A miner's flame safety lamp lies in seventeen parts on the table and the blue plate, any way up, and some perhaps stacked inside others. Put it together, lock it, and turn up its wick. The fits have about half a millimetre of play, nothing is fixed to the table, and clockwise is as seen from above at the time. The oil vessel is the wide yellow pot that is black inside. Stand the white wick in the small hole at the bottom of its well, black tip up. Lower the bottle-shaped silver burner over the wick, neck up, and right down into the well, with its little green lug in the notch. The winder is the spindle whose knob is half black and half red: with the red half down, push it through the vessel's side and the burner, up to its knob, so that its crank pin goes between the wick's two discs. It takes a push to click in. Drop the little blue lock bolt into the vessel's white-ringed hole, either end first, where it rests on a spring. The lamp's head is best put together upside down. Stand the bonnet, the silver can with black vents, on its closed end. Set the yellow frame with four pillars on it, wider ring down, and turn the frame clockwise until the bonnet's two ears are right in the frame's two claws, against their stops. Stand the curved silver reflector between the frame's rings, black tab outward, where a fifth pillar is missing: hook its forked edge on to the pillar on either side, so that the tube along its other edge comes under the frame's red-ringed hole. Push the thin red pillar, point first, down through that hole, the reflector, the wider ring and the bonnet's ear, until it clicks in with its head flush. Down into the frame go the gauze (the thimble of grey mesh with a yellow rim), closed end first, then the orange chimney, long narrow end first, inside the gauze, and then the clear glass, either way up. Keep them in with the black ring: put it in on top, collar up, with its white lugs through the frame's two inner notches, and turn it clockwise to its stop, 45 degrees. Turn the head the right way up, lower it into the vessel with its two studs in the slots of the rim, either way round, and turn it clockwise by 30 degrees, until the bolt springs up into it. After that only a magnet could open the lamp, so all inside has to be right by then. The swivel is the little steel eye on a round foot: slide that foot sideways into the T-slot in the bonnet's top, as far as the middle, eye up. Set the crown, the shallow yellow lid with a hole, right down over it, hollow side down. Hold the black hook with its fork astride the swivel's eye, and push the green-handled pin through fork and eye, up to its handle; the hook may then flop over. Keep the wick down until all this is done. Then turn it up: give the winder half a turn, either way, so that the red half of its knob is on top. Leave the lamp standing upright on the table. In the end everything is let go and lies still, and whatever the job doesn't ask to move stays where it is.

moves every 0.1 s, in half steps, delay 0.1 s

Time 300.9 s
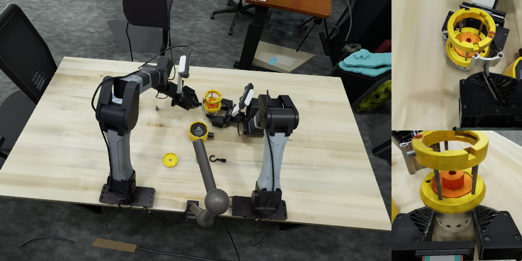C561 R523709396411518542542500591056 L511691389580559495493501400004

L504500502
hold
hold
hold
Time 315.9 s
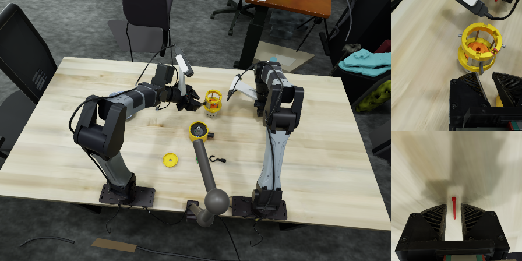C561 R590714392531594487537501593023 L512682389576557529535501406026

R514502497
R512502497
R514502497
R514502497
R514502497
R514502497500502502495
R512502497500502502495
R512502497500500502490
R512502497500502502491
R512502497500502502493
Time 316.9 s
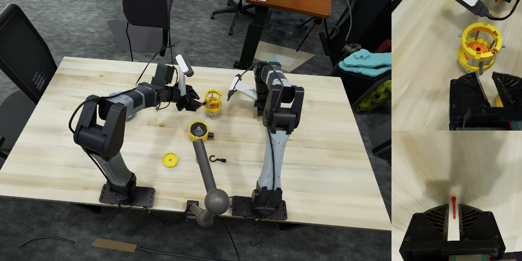C561 R591714392531594487537501593013 L512682389576557529535501406026

R512502497500502502495
R510502497500502502495
R508502497498500500495
R506502496
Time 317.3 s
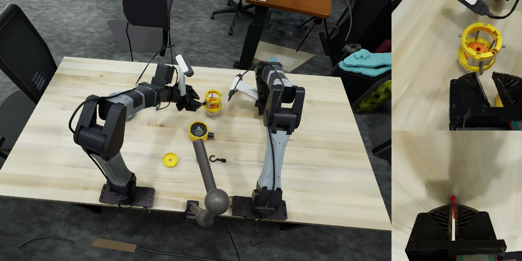C561 R591714393531594488537500593004 L512682389576557529535501406026

R506502498
R503478510508502503500 L495514492496498500500
R498454524516504505505 L493528484492498501500
R490426521519504509500 L491528465495502490500
R477398518521502510500 L492522446499504480500
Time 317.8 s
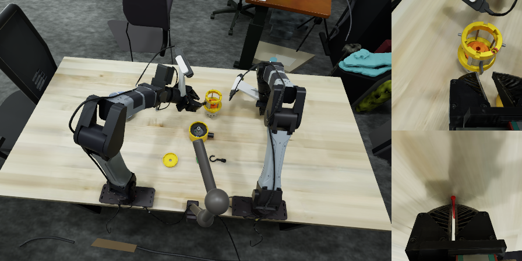C561 R593714392530594488538500592004 L512684388577557530535501406026

R473386520523500510500 L494510442498506476500
R463372517529502514500 L498490440500506472500
R455372509530502520500 L500478442504508470500
R448378498528502524500 L497484436502508470500
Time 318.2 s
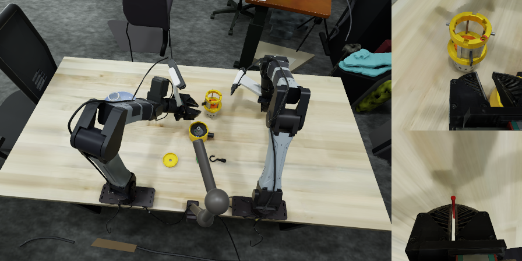C561 R590704392525596491539498592004 L511688382583546530534500406026

R448378504530502524500 L498496440496508474500
R450380508532504522500 L498506446490508479500
R453378512534504522500 L498510452491506481500
R459390517531504518500 L499512460491504487500
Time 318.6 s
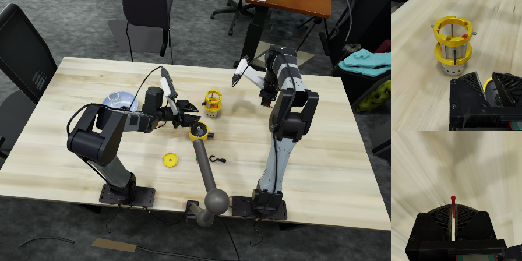C561 R585692391515599501540493591004 L511687375590534529531499405026

R453384514531502518500 L499504464493506486500
R446382508532500520500 L500490470499506484500
R440374504534500522500 L500480472505506482500
R444384506531500518500 L500488474499504486500
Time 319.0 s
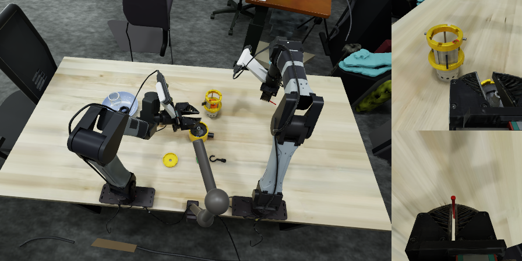C561 R581681392508599510542488590004 L511684372593524528528501404026

R440382502532500520500 L498502478493504492500
R436382497530500524500 L499506484492502495500
R429376495532498526500 L499504486496502496500
R434384497530498524500 L497506488496500496500
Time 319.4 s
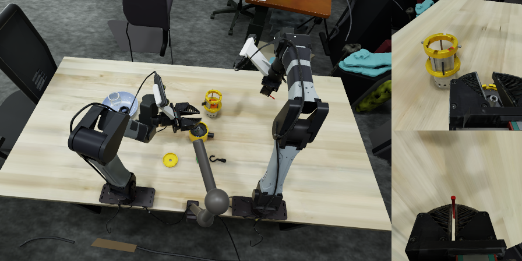C561 R577670392500598519545483588004 L511682370595518527527502404026

R417400490530500532500 L497508488
R400418481529500542500 L497510490494500498500
R386438478530500550500 L497510490494500500500
R380454475528500554500 L497508492494500500500
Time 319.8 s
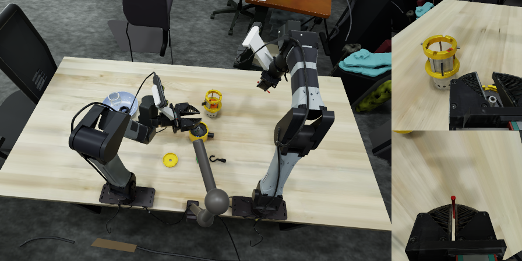C561 R569661392488594532549478584004 L511681369595516527527502404026

R376466473526500558500 L497508492
R375470469522500559500 L498506494
R375468467523500560500 L500504496
R377466467523500560500 L500500498
